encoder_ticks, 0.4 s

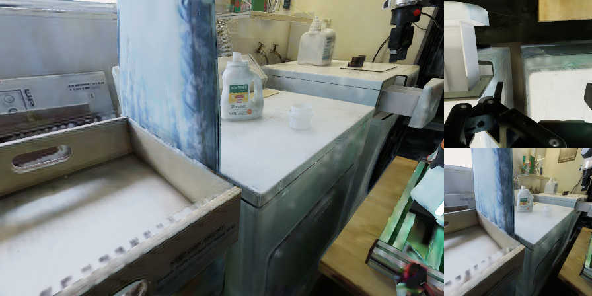R joints -39 -20 -11 -138 -9 115 -42, 247 -336 164, -13 0 -99, 5 100 -1, 88. Camera 60 645 258, 67 -59 -46, -67 -74 -2
1600,1818,1928,475,1940,3351,1565,88

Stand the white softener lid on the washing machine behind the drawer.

1630,1728,1981,396,1972,3339,1658,87
